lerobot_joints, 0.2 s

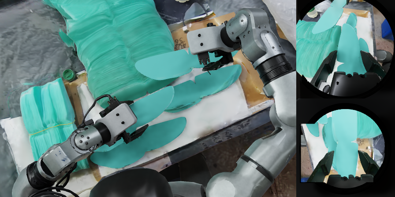R joints -81 -73 68 26 34 5 82, 305 -208 96, -2 45 -89, 99 -9 -7, 63. L joints -48 47 -26 -43 -66 72 -7, 210 -15 83, 19 -75 -63, -96 -27 2, 62. Camera 147 -45 854, 12 -1 -99, -28 -96 -3
{"right_j1.pos": -80.7, "right_j2.pos": -73.4, "right_j3.pos": 68.1, "right_j4.pos": 26.4, "right_j5.pos": 33.8, "right_j6.pos": 5.4, "right_j7.pos": 82.1, "right_grip.pos": 76, "left_j1.pos": -47.8, "left_j2.pos": 46.6, "left_j3.pos": -26.5, "left_j4.pos": -42.6, "left_j5.pos": -65.8, "left_j6.pos": 71.8, "left_j7.pos": -6.5, "left_grip.pos": 76}

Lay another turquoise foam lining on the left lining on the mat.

{"right_j1.pos": -76.0, "right_j2.pos": -81.2, "right_j3.pos": 68.1, "right_j4.pos": 15.2, "right_j5.pos": 35.8, "right_j6.pos": 2.0, "right_j7.pos": 79.6, "right_grip.pos": 64, "left_j1.pos": -46.4, "left_j2.pos": 44.2, "left_j3.pos": -28.9, "left_j4.pos": -46.7, "left_j5.pos": -66.9, "left_j6.pos": 73.6, "left_j7.pos": -3.0, "left_grip.pos": 63}
